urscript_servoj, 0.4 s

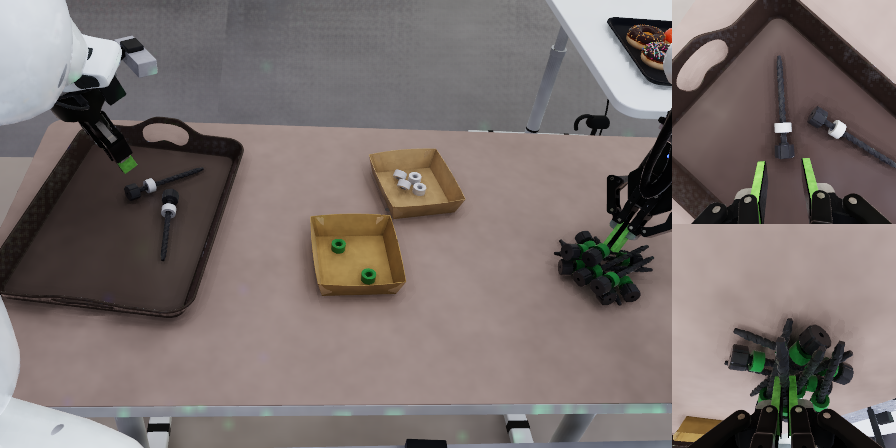R joints 28 -1 -28 -133 26 114 44, 425 -324 50, -28 42 -86, -84 -54 1, 8. L joints -18 -1 24 -132 -26 139 81, 558 423 92, 21 -28 -94, -80 -60 0, 35. Camera -256 197 709, 73 -10 -67, -7 -99 8
servoj([0.4941, -0.0146, -0.4904, -2.3234, 0.4593, 1.9826, 0.7603]) # right
rq_move(232) # right
servoj([-0.3182, -0.0212, 0.4266, -2.3026, -0.4566, 2.4332, 1.4077]) # left
rq_move(152) # left

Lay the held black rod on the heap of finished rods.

servoj([0.4939, -0.0133, -0.4877, -2.3272, 0.4591, 1.9927, 0.7591]) # right
rq_move(255) # right
rq_move(153) # left
